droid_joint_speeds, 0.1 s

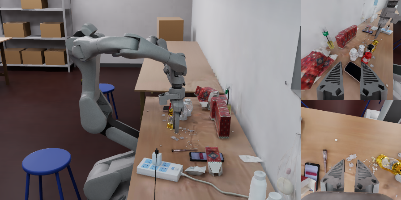R joints 24 -35 -129 -81 -22 56 42, 506 -194 63, 0 -1 -100, -20 98 -1, 48. L joints 89 70 -15 -112 -37 47 -58, 516 275 171, 42 -58 -70, -81 -59 0, 75. Camera 520 -1768 804, -9 93 -34, 100 10 0

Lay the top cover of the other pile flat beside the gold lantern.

[-0.12, -0.03, 0.00, -0.03, -0.12, -0.06, -0.09, 0.63, 0.00, 0.00, 0.00, 0.00, 0.00, 0.00, 0.00, 0.38]
